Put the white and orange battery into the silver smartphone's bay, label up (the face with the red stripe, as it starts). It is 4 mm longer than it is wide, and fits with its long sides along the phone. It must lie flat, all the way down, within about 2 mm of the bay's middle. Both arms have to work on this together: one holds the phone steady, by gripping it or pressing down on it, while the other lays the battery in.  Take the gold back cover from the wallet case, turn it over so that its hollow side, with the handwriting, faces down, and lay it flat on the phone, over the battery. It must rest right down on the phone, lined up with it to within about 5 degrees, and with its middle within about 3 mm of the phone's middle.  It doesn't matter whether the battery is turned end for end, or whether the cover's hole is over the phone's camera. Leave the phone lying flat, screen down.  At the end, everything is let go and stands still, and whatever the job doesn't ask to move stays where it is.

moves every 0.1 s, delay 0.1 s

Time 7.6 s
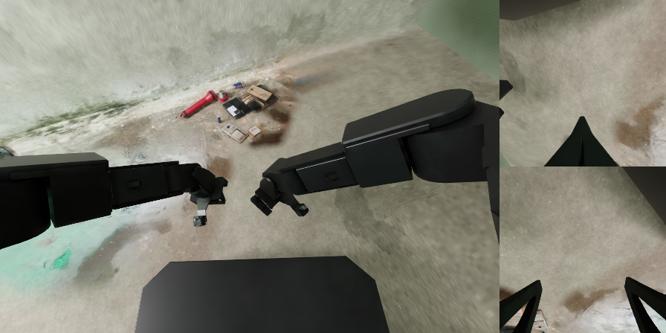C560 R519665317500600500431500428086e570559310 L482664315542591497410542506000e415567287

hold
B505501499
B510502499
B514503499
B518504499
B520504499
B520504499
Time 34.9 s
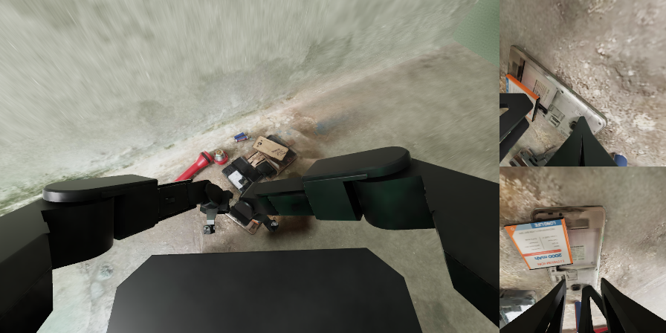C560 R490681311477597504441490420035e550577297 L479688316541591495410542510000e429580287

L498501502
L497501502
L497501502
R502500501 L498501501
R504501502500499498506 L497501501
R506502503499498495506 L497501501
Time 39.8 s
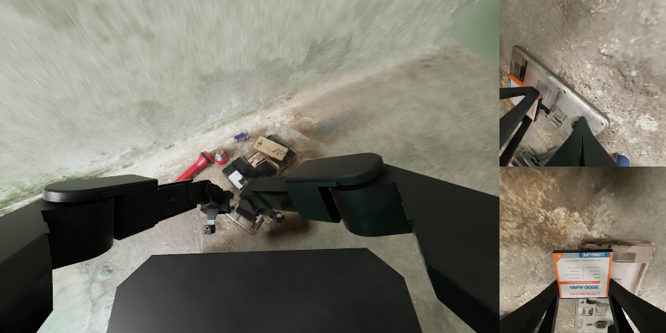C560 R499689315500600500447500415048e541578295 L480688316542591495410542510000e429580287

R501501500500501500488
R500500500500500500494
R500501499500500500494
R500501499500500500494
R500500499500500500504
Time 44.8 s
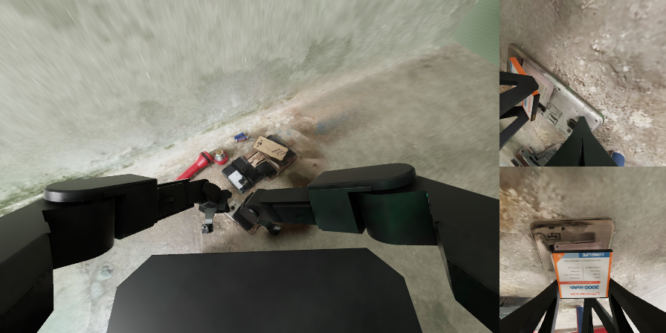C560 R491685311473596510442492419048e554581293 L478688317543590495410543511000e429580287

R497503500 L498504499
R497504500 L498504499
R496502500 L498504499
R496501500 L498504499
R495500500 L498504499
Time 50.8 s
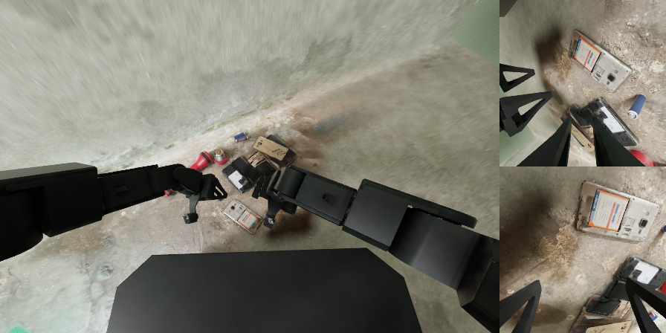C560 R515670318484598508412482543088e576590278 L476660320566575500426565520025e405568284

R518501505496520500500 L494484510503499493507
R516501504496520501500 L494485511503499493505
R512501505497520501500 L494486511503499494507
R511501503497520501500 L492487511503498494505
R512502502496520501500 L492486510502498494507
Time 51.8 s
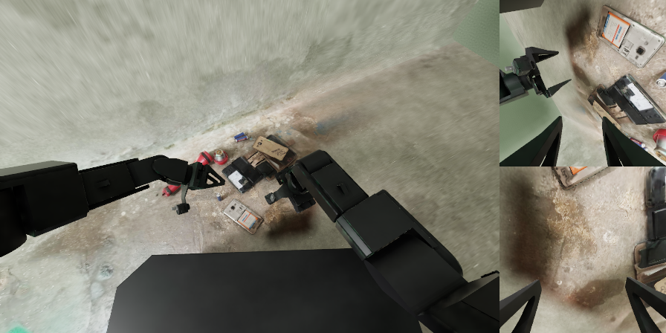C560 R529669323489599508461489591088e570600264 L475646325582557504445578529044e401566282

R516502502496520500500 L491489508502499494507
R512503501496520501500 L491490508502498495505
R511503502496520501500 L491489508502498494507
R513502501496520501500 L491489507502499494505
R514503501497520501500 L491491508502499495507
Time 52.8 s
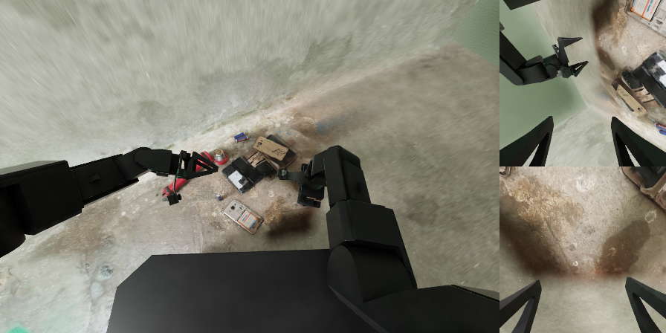C560 R544670325495600504529498596088e553604256 L472634329593537504465586537063e399566281

R511498508499520500500 L496490508502498494507
R512497510499520500500 L498489507502499494505
R512498509499520500500e490498505 L499487505503500492507
R512498507499519500500e493499504 L499488507503499493505
R513500505499518500500 L501490507502500493507
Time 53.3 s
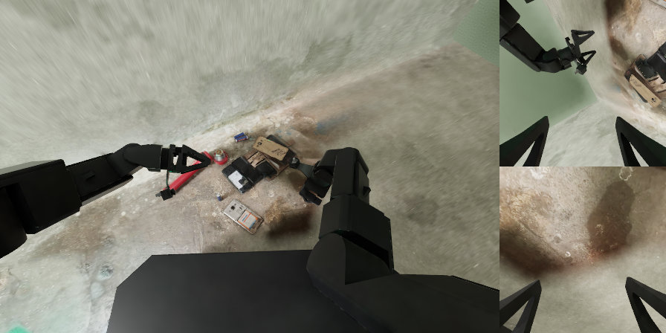C560 R549670328497600503558499582088e545604256 L469628331596528505473587541072e399566281

R509499505500512500500e497499503 L504493504501500495505e505507499
R504497508501511501500 L504495506501499496500
R505499505500507500500e502500502 L503495501501500496505e503505499
R506499505499511501500 L503492505501499495505
R507500505500508500500e503500502 L503494504501500496500e504504501
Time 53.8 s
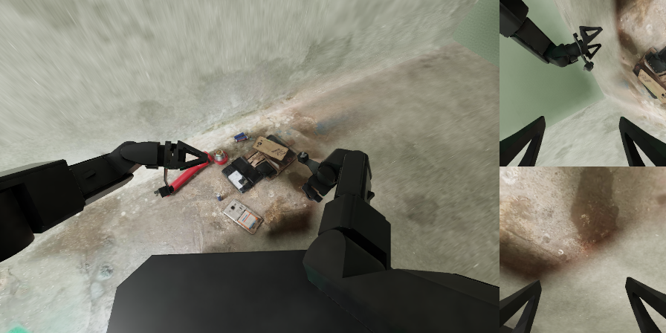C560 R554670328500600502575499566088e543604257 L468625333598520505480588543080e401568281

R508498507500512500500 L503492506502500495500
R514499506499516498500 L503489506502500493505
R507499506500511501500e502500503 L502493505501499495505e505504501
R503498507500511502500 L502493505501499495500
R511500504499513498500 L502490504502500494505
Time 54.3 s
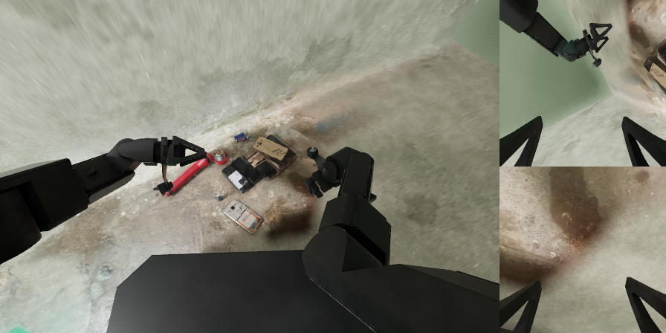C560 R557669330500600502588499548088e542603257 L467620334599512505487588546084e402568281

R512499505500514499500 L503492504502500495500
R507497507500512501500 L503491505501500494500
R503497508500511501500e503499505 L502492505501500495505
R503498508500511501500e505500504 L503493505502500495505
R508500504499508499500 L502492504502500495500
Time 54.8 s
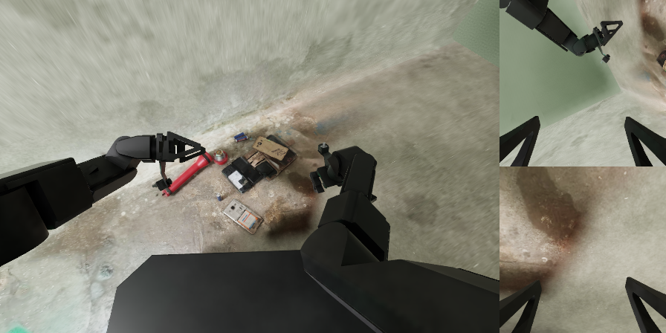C560 R561669331501600500597499526088e541603258 L467617335600505503494587548092e404569282

R507500505500508500500 L503494505501499496500
R506499505500505500500 L503496503500499497500
R504497506 L503498502
R503497505 L504499501
R503498505 L503499501
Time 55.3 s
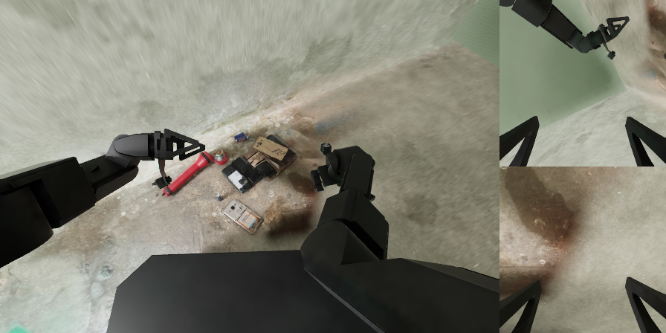C560 R562669331502600499598498520088e541602259 L466615336600503503496587549092e404570282

R504498505 L504499501
R505498505 L504499502
R504498505 L504499502
R504498505 L504498502
R503498504 L503498502
R503500501 L503498501
R503500501 L503498502
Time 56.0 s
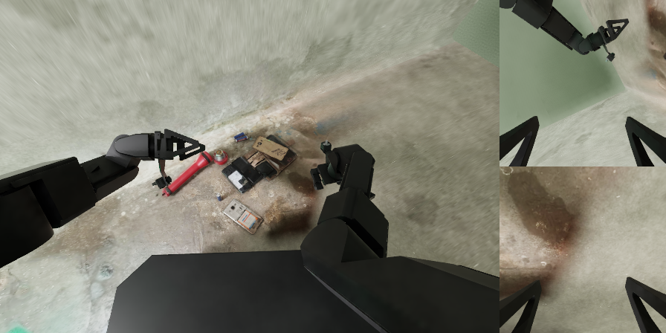C560 R562669332501600500598499520088e541602260 L466616336600503503496587549092e405570282

R503500500 L503498501
R503500500 L503498501
R503500500 L503498501
R503500501 L503499501
R503500501 L503499501
R503500501 L503499502
R503500501 L503498502
R503500501 L504498502
R503500501 L504498501
R503500501 L504498501
R503501500 L504498501
L504498501
L504498501
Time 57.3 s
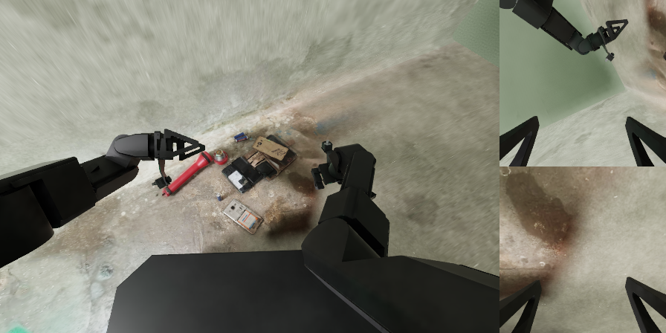C560 R563669332502600500598498520088e541602260 L466616336600503503496587549092e405570282

L504498501
L504499500
L504499500 B501496506
L504499500 B501491512
L503499500 B502487517
L503499500 B503484519
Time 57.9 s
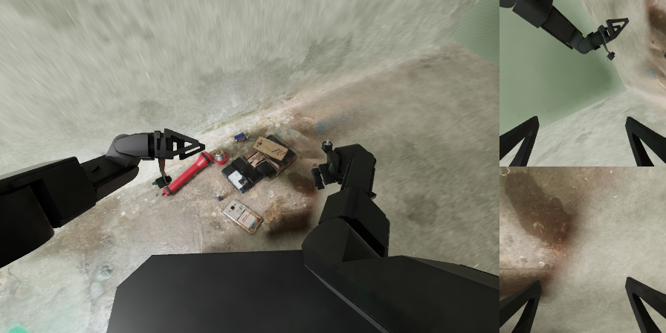C560 R563669333502600500598499520088e542602260 L466615336600503504496587549092e405570281

L503500500 B503483520
L503500500 B503483520
L503500500 B503482520
L503499500 B503482520
L503499500 B503482520
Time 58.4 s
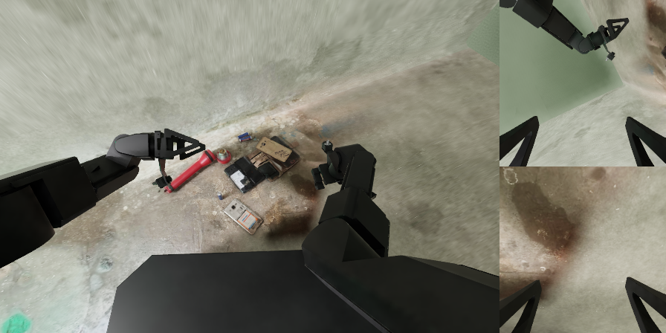C560 R563670331502600500598499521088e542604258 L466617333600503505495587549092e405571278

L503500500 B504482520
L502500500 B504483520
L503499500 B504483520
L503499500 B503483520
L502499500 B503483520
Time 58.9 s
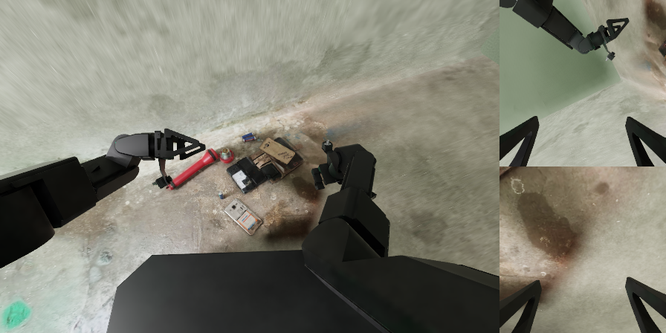C560 R563671333502600500598499521088e542604261 L466617336600502505495587549092e405571281

B503482520
L502500500 B503482520
L502500500 B504482520
L503500500 B504482519
L503500500 B504482520
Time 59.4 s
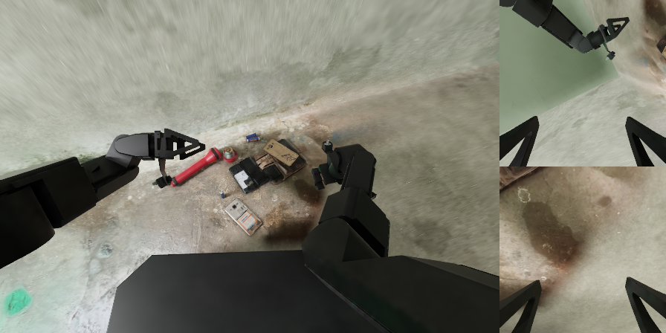C560 R562670330502600500598499522088e542603257 L465617331600502506495587549092e405571276

L503499500 B503482520
L502499500 B503483520
L502499500 B503483520
B503483520
B503483520
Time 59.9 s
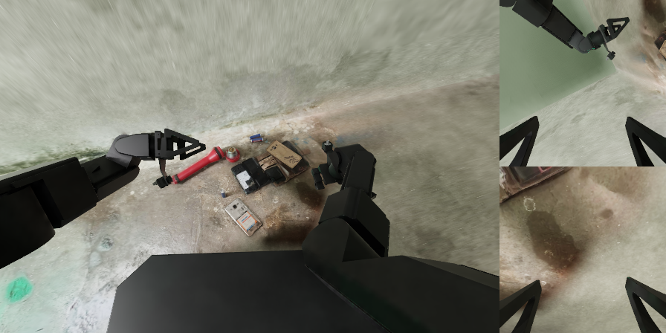C560 R566669329502600500598499521088e545603257 L469616332600502505496587549092e408570277

B503482520
B503482519
B503482520
B504482520
B504482520
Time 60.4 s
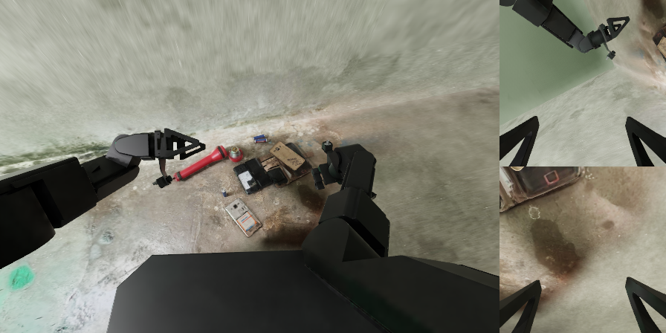C560 R565671330502600500598499521088e545604257 L469617332600502505496587549092e408572277

B504482520
B503482520
B503482520
B503483520
B503483519
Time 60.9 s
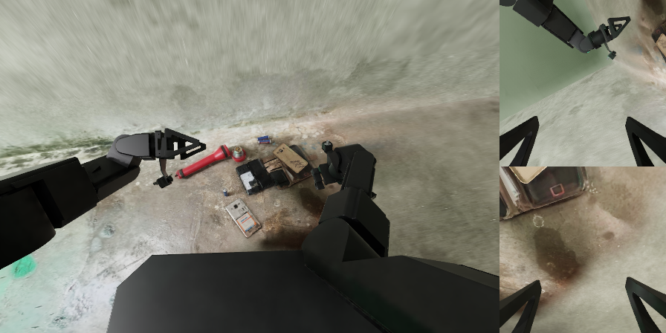C561 R567669327502600500598499521088e546602255 L471615330600502505496587549092e410570275

B503483520
B503482520
B503482520
B503482520
B503482520
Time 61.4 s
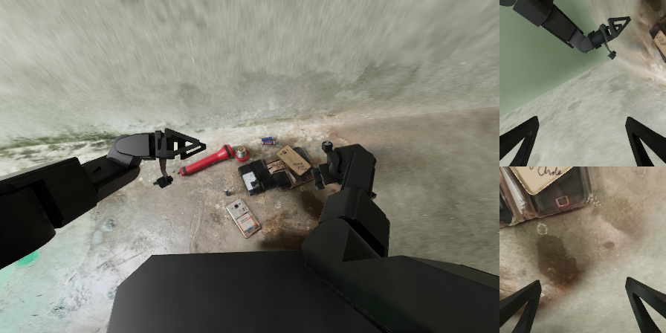C560 R565670329502600500598499521088e545603257 L469616332600502506496587549092e408571276

B503482520
B503482520
B503482520
B503482519
B503482520
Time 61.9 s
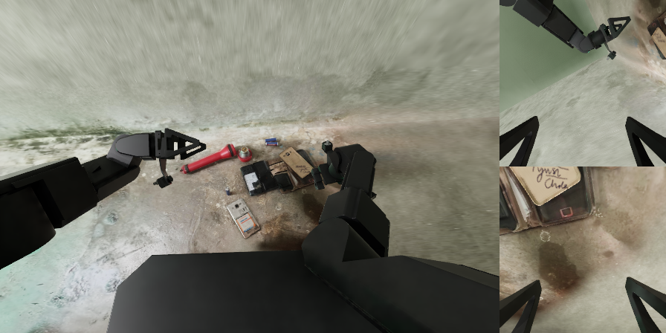C560 R564670332502600500598499521088e544604259 L468617334600502505496587549092e407572279

B503482520
B504482520
B504483520
B503483520
B503483519
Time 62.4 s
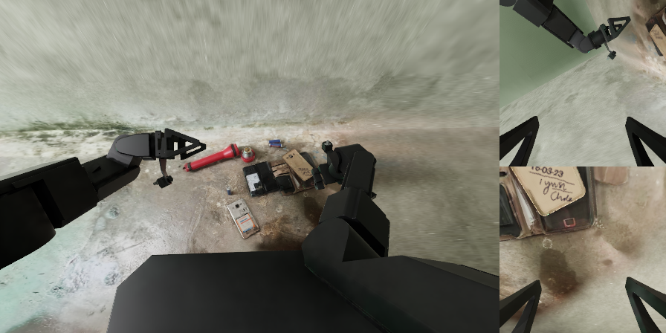C560 R565670325502600500598499521088e545604253 L469616328600502505496587549092e408571272

B503482520
B503482520
B503482520
B503482520
B503482520
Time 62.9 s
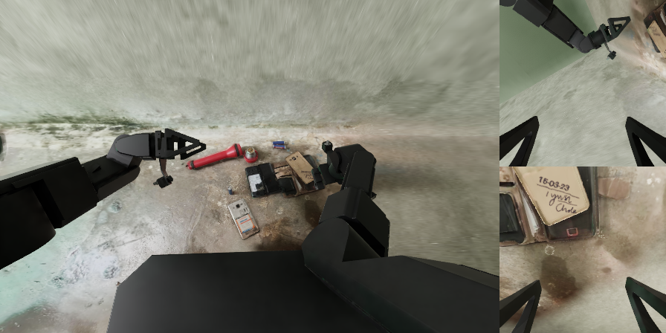C560 R563669330502600500598499521088e543602257 L467615332600502505496587549092e406570277

B503482520
B503482520
B503482520
B503482519
B503482519
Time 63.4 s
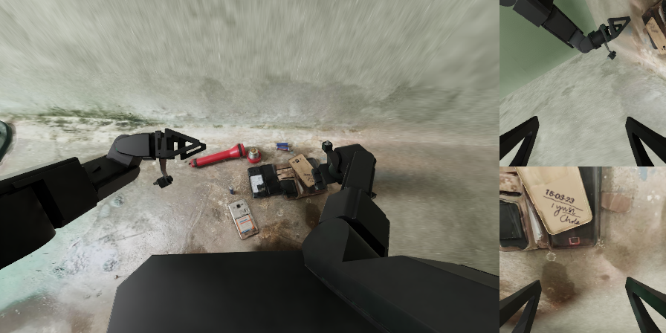C560 R564670331502600500598499522088e543604258 L468617333600502506496587549092e407572278

B503482519
B503482520
B503482520
B503482520
B503482520
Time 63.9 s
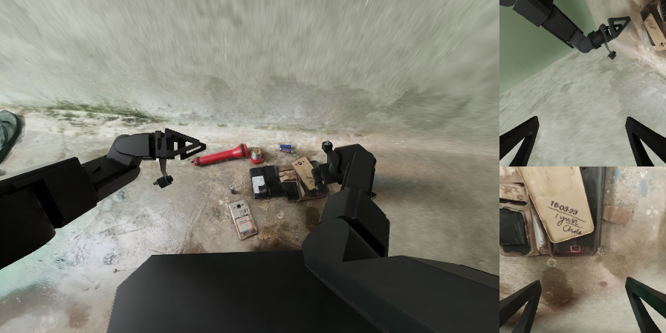C560 R565671330502600500598499522088e544604258 L468617332600502506496587549092e408572277

B503482520
B503482520
B503482520
B503482520
B503482520
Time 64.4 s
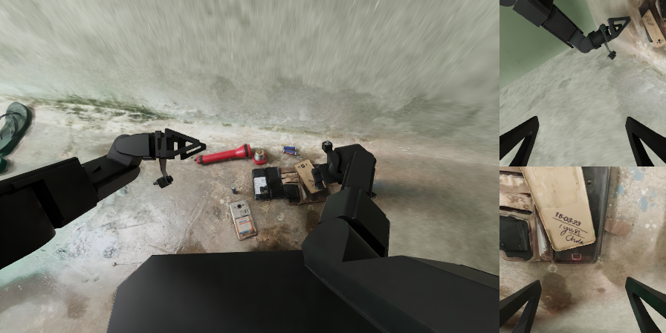C560 R566669329502600500598499519088e543602257 L470615334600502503497587549092e407570280

B503482520
B503482520
B502483520
B502483520
B502483520
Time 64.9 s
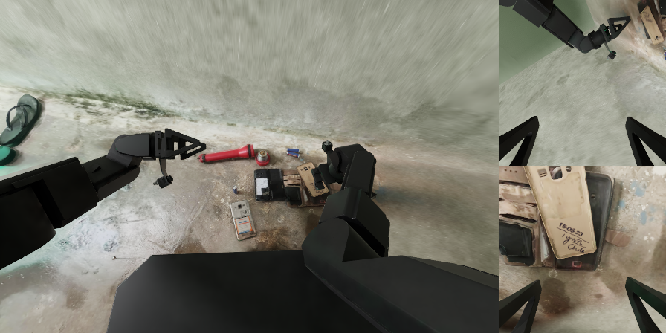C560 R563666332502600500598499521088e542599260 L467612335600502505496587549092e406567281

B503482519
B503482520
B503482520
B503482520
B503482520
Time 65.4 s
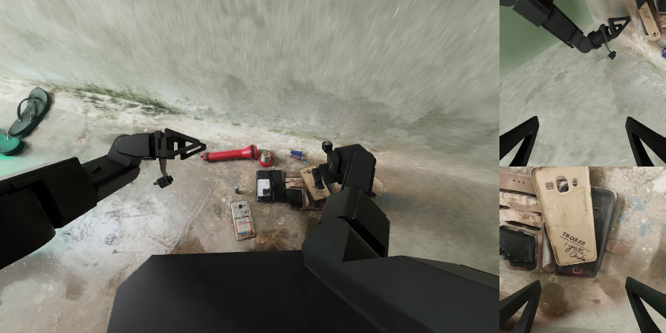C560 R565671326502600500598499521088e544605254 L469618329600502505496587549092e407573274

B503482520
B503482520
B503482520
B502482519
B502482520
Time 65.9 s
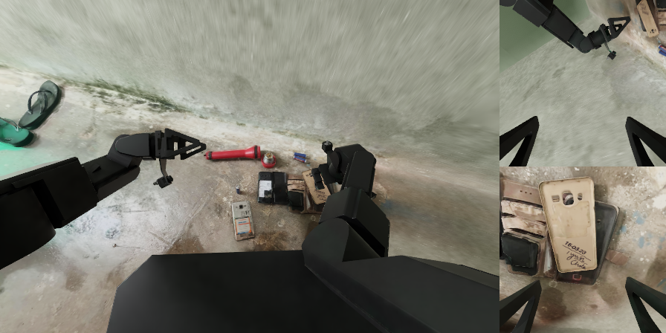C561 R568673328502600500598499521088e548606255 L472619331600502505496587549092e411574275

B502482520
B503482520
B502486514
B501491508
B501495504
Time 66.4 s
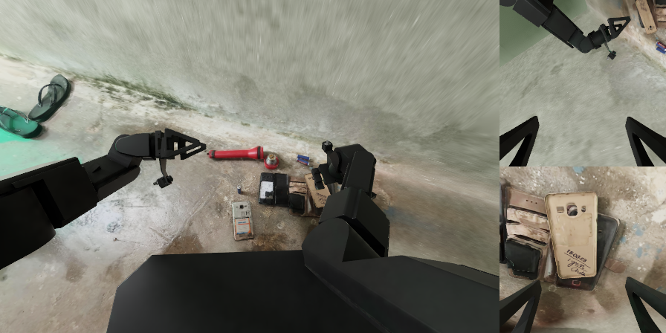C561 R563669330502600500598499520088e541602258 L467615334600502504497587549092e405570280

hold
hold
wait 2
R498506500
R497511499501499501500
R495518497
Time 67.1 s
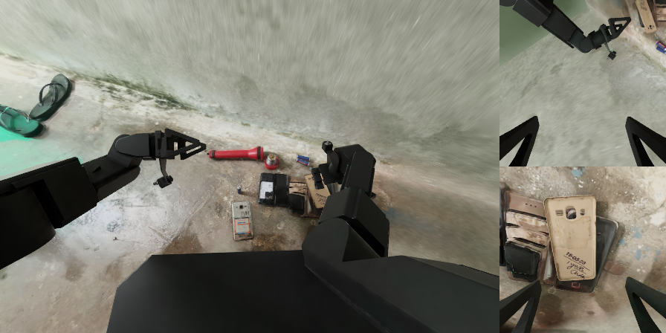C560 R562671332500600501598499520088e543603258 L467616334600502505496587549092e406571279

R499521496
R498520494e517503497
R498513495498498499500e515503497
R499512494498497499500
R499513495
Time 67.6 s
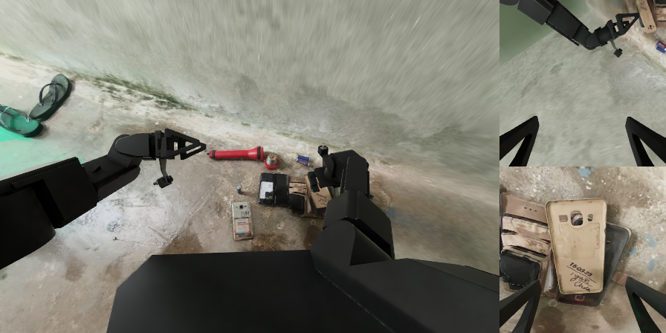C560 R561678331500600502598499521088e547604258 L467616334600502505496587549092e406571279

R499512496
R499510497
R500509498
R500509498e512501500
R501508499499498500500e513501500
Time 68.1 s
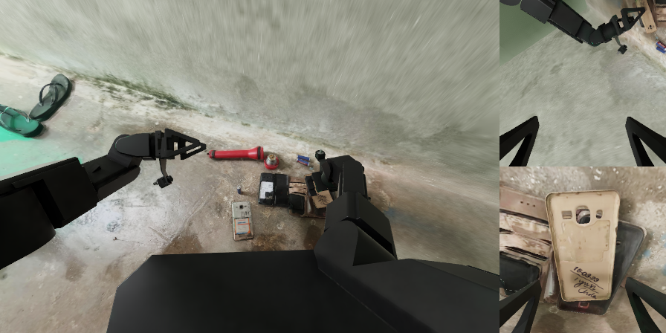C560 R560682331500600501598500520088e549604258 L467616334600502505496587549092e406571279

R502506498
R502505496
R500502498
R501502499
hold
hold
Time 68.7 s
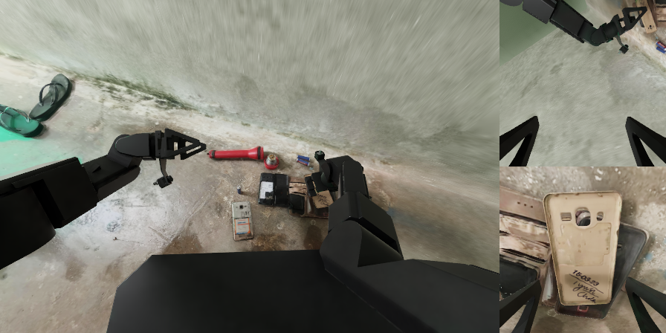C560 R560683330499600501598501522088e552604259 L467616334600502505496587549092e406571279

hold
hold
hold
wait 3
R500502500
R500504500
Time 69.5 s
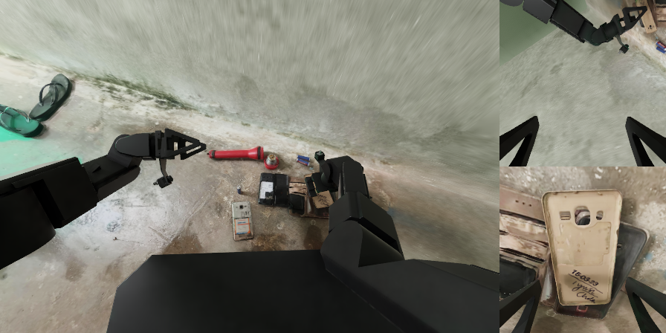C560 R560683330499600501598501522088e552604259 L467616334600502505496587549092e406571279

R499507499
R500508499500499499500
R500505501
R500504502
R500504504
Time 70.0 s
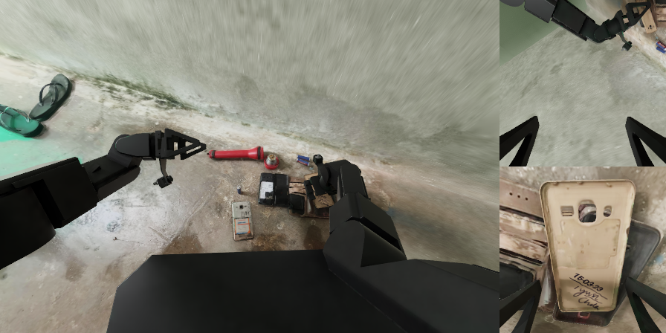C560 R560687329499600500597501523088e554604259 L467616334600502505496587549092e406571279

R500504503
R500504503e510499504
R501502503e508499503
R502501501
R500500501500500499495
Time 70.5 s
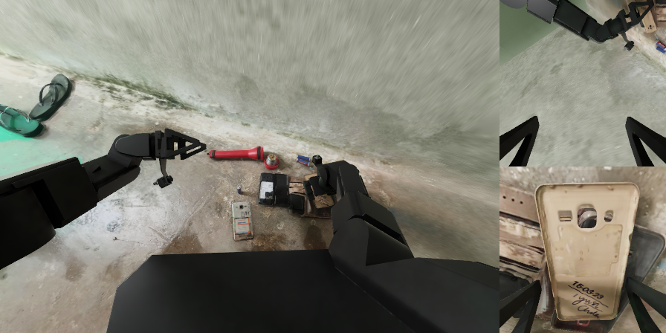C560 R560689330500600500597500523088e556603261 L467616334600502505496587549092e406571279

R499499502500500500495
R499499502500500500490
R499499502500500500490
R499499502501500500490
R499499502501500500490
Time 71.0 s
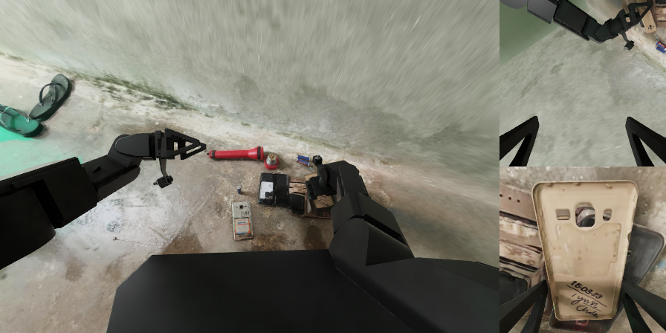C560 R560689330500600500597500523071e556603261 L467616334600502505496587549092e406571279

R499499502500500500490
R498500502500500500490
R499499502501500500495
R499499502500500500495
R499499502500500500495
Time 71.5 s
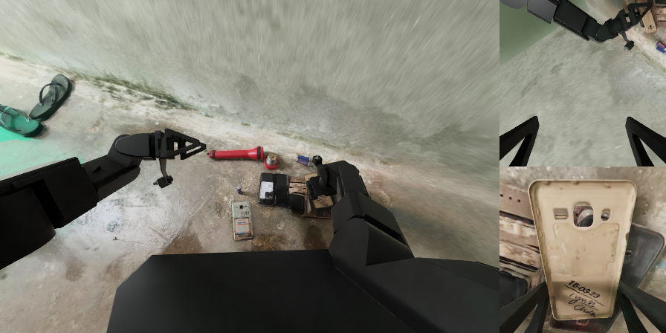C560 R560689330500600500597500523068e556603260 L467616334600502505496587549092e406571279

R499499502501500500505
R499499502
R499499502
R498500502
R498500502
R499499502
R499499502
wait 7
R500498500 L499501502
R500496500 L499501504
R501486502 L499499510
R497480499 L498498514
R491472503501501504500 L496497517
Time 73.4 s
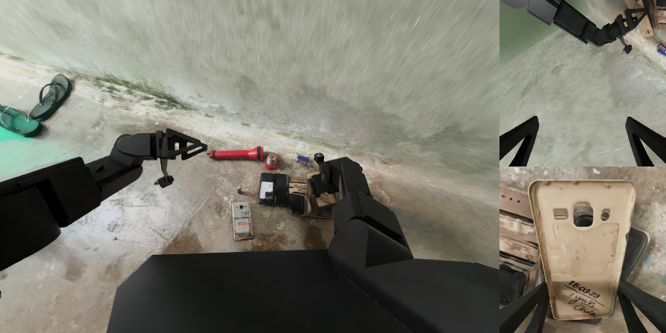C560 R562683330502600499597498526068e555604259 L468617334600501503497588548092e408572280

R486467506502501509500 L496495518
R493477509503502506500e498503495 L496496514
R491481511503501509500e504501501 L496497513
R483481508500495515500 L496497514
R485476513501497518500 L498496518
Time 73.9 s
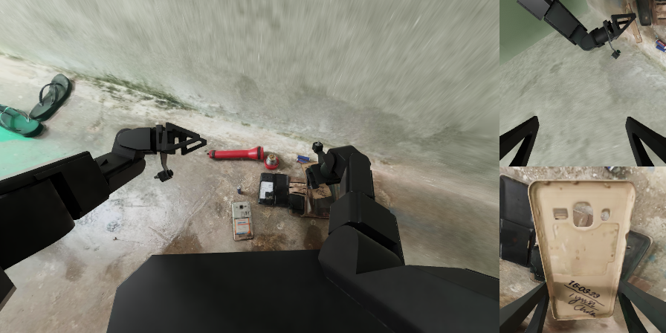C560 R551672331482598497594518529068e551604259 L467617339600502503497588548092e412572283

R488471521503499518500 L499494518
R485471520503499518500 L500494518
R482475514501499518500 L500495517502498500500
R477477510501499519500 L504495514
R473476510502498520500e499496511 L507495512
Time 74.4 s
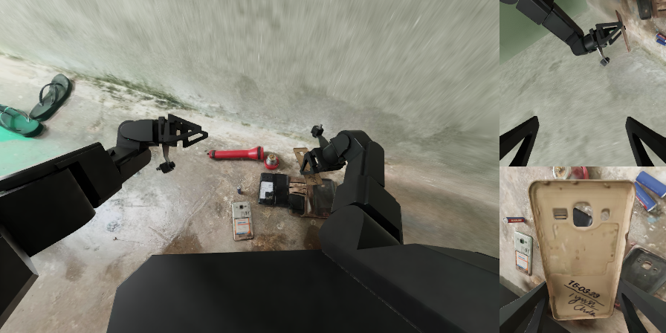C560 R543657339453588498583545534068e551601265 L468615345600500504498587549092e417572286

R482486507501499513500e503498506 L502497506
R482488504500497511500 L503497504
R475480504501496516500 L507498502
R470473509503498520500 L508497498e499494505
R481490491500491509500 L507497497e498493505
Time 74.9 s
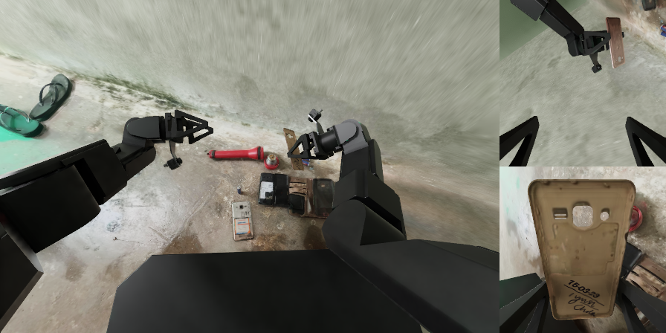C560 R528642345427568501563567540068e555600267 L473614346600499506498587549092e419572287

R488501487498496507500 L499498498501503502500
R481495491499497509500 L497499499
R473483495501498515500e508501497 L501498501
R482492494501497508500 L500499498
R485493492500498509500 L499498497
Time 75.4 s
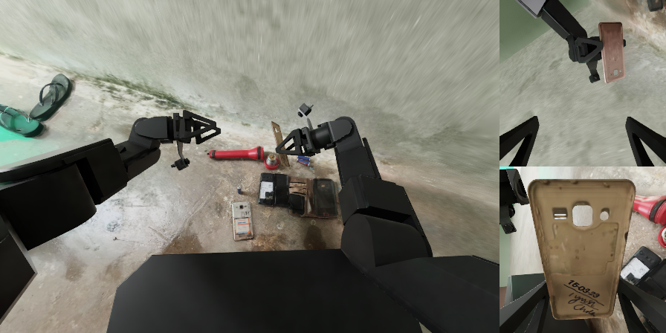C560 R518636341415552497546578543068e563600266 L478613344600499504499587550092e419571289

R479484494501498514500 L498499498
R479489494501498511500 L497499498
R477490492501498510500 L498499497
R469484491502499514500e498503495 L499499498
R468486490502498512500e499503496 L497498497
